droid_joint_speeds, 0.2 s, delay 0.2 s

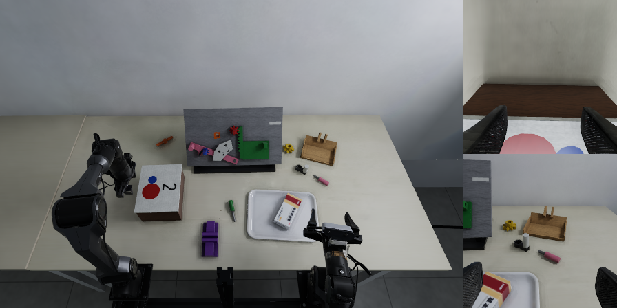R joints 2 0 0 -1 18 0, 180 -323 189, 97 -10 -23, -10 -99 1, 98. L joints 7 97 -65 -1 64 -84, 301 350 128, 0 0 -100, 100 8 0, 64. Camera -168 -41 1030, 56 3 -83, 4 -100 -1

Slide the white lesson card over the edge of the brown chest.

[-0.05, 0.33, -0.19, 0.05, -0.28, 0.14, 0.42, -0.01, 0.02, 0.14, 0.00, -0.18, -0.02, 0.34]
